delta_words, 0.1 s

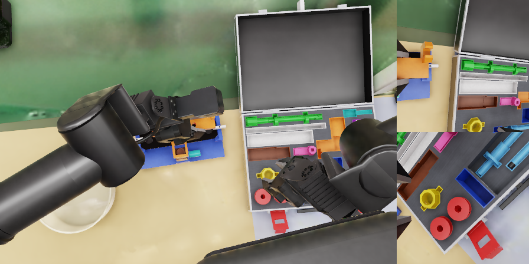R 165 783 30, -18 97 15, -65 -1 -76, 39. L -5 772 137, 48 88 6, 15 -1 -99, 24. Camera 904, 0 99 15, 100 0 0

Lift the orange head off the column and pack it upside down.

R up 10 away 1 tipnear 5 cw 6 tipleft 2 open 1 L right 1 up 7 tipaway 7 cw 4 tipleft 1 close 24
